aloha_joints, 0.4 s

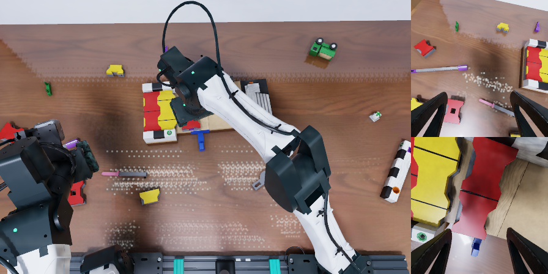R joints 42 136 126 -68 2 17, 389 80 88, 17 10 -98, 40 -92 -2, 63. L joints 18 48 45 -42 0 0, 243 339 211, 68 25 -68, 34 -94 -1, 75. Camera 54 30 794, 35 2 -93, 0 -100 -2
[0.320, 0.831, 0.781, -0.731, 0.003, 0.005, 0.82, 0.734, 2.382, 2.194, -1.182, 0.032, 0.302, 0.69]

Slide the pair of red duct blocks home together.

[0.320, 0.831, 0.781, -0.731, 0.003, 0.005, 0.82, 0.671, 2.393, 2.218, -1.188, -0.123, -0.127, 0.68]
